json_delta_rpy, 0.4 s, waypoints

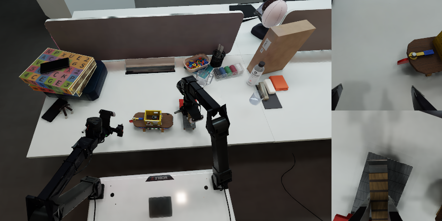R 348 -194 80, -23 -8 -97, -28 96 -2, 21. L 306 214 141, 72 -23 -65, -31 -95 -1, 87. Camera -124 -36 981, 50 -3 -87, -7 -100 -1

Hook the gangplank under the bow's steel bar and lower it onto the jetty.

{"right": {"position": {"x": -2.3, "y": 0.0, "z": 1.2}, "rotation": {"roll": -0.5, "pitch": 0.3, "yaw": -1.4}, "grip": 0.11}, "left": {"position": {"x": 0.0, "y": 0.1, "z": -0.1}, "rotation": {"roll": 0.1, "pitch": 0.1, "yaw": 0.1}, "grip": 1.00}}
